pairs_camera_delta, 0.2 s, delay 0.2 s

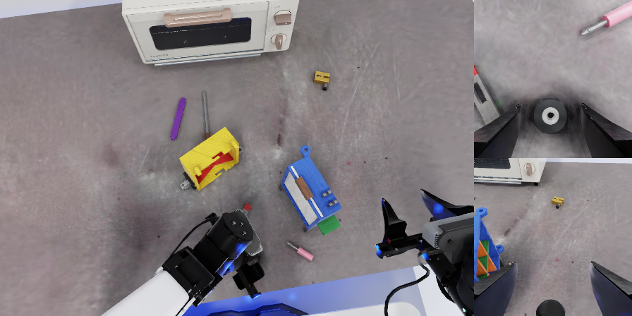R 276 70 584, -20 -63 75, 97 -21 8, 64. L 24 185 732, 44 7 89, 49 82 -30, 52. Camera 764, 0 -34 -94

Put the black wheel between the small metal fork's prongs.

R: position x=+0 y=+0 z=+0 grip=-1 | L: position x=+0 y=+1 z=+2 rotation rx=-0.2 ry=-0.5 rz=-0.3 grip=-35
